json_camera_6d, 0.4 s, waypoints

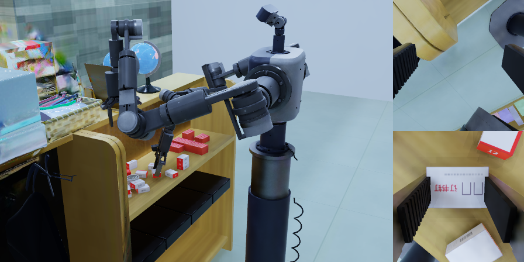R -181 182 1967, -29 92 25, -23 -32 92, 45. L -263 -24 1560, 2 94 34, 90 -17 40, 74. Camera 883, 0 -94 -34
{"right": {"position": [-0.181, 0.182, 1.967], "rotation": [-0.928, -0.208, -0.310, -0.234, -0.323, 0.917], "gripper": 0.045}, "left": {"position": [-0.263, -0.024, 1.560], "rotation": [-0.429, -0.297, 0.853, 0.903, -0.167, 0.396], "gripper": 0.074}}

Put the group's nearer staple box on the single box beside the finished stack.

{"right": {"position": [-0.126, 0.156, 1.991], "rotation": [-0.675, -0.053, -0.736, -0.708, -0.235, 0.666], "gripper": 0.035}, "left": {"position": [-0.263, -0.024, 1.561], "rotation": [-0.428, -0.297, 0.853, 0.903, -0.166, 0.395], "gripper": 0.074}}
